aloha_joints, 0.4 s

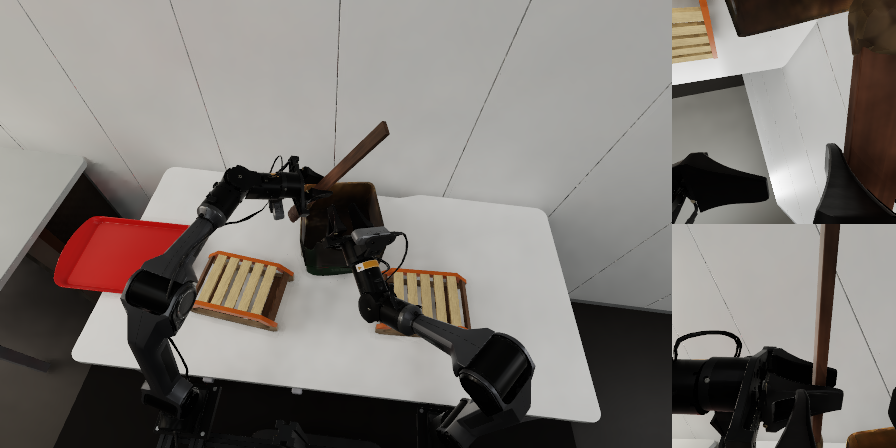R joints 50 94 -51 28 -56 3, 379 -18 383, 89 39 23, 45 -79 -42, 50. L joints -15 107 -98 -63 51 -87, 453 29 363, 38 -82 -44, 92 29 26, 27. Camera -87 -25 1022, 56 2 -83, 9 -100 3
[-0.265, 1.863, -1.707, -1.095, 0.894, -1.522, 0.27, 0.873, 1.635, -0.884, 0.494, -0.978, 0.046, 0.50]

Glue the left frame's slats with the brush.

[-0.262, 1.852, -1.708, -1.122, 0.873, -1.518, 0.00, 0.887, 1.707, -1.011, 0.565, -0.990, -0.029, 0.50]
